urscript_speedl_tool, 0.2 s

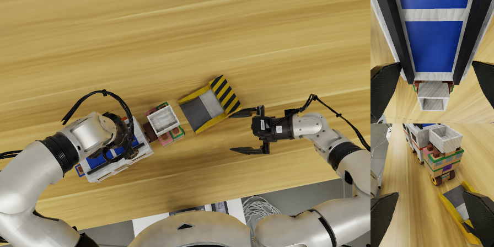R 115 723 123, -88 47 0, -1 -1 100, 73. L -140 730 113, 15 98 9, -49 0 87, 79. Camera 894, 0 98 20, 100 0 0

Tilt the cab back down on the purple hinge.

speedl(in_tool([0.000, 0.000, 0.000, 0.00, 0.00, 0.00]), a=5) # right
rq_move(21) # right
speedl(in_tool([0.003, 0.003, 0.000, 0.00, 0.00, 0.00]), a=5) # left
rq_move(1) # left
